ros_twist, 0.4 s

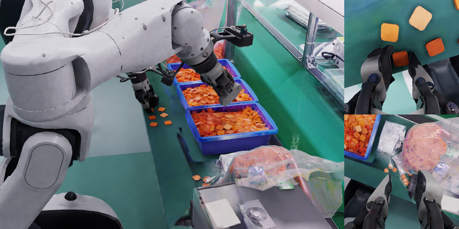R 380 -283 300, 54 21 -82, 36 -93 0, 36. L 246 187 12, 29 -9 -95, -33 -95 -1, 20. Camera 107 -1176 787, 14 85 -51, 99 -16 0

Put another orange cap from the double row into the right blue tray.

right_twist: {linear: {x: 0.000, y: 0.000, z: 0.000}, angular: {x: 0.00, y: 0.00, z: 0.00}}
right_gripper: {position: 0.037}
left_twist: {linear: {x: 0.034, y: -0.044, z: 0.108}, angular: {x: -0.01, y: 0.00, z: -0.21}}
left_gripper: {position: 0.000}
